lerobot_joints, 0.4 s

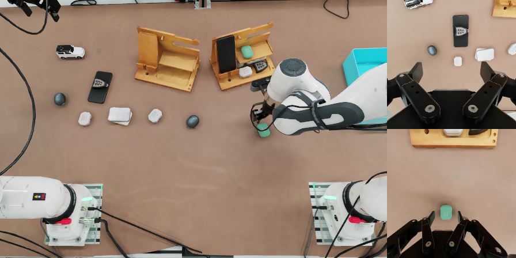R joints 12 4 28 -149 -3 150 27, 319 -244 76, -4 -2 -100, 27 -96 0, 68. L joints 0 -2 -2 -101 3 96 10, 541 508 419, -4 6 -100, -23 -97 -5, 88. Camera -48 26 1045, 32 2 -95, -1 -100 -3
{"right_j1.pos": 12.2, "right_j2.pos": 3.9, "right_j3.pos": 27.6, "right_j4.pos": -149.1, "right_j5.pos": -3.4, "right_j6.pos": 149.8, "right_j7.pos": 26.8, "right_grip.pos": 77, "left_j1.pos": 0.0, "left_j2.pos": -2.0, "left_j3.pos": -2.0, "left_j4.pos": -100.6, "left_j5.pos": 3.0, "left_j6.pos": 96.4, "left_j7.pos": 9.7, "left_grip.pos": 100}

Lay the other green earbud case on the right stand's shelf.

{"right_j1.pos": 13.4, "right_j2.pos": 4.5, "right_j3.pos": 28.1, "right_j4.pos": -154.1, "right_j5.pos": -4.2, "right_j6.pos": 155.7, "right_j7.pos": 29.8, "right_grip.pos": 77, "left_j1.pos": 0.0, "left_j2.pos": -2.0, "left_j3.pos": -2.0, "left_j4.pos": -100.6, "left_j5.pos": 3.0, "left_j6.pos": 96.4, "left_j7.pos": 9.7, "left_grip.pos": 99}
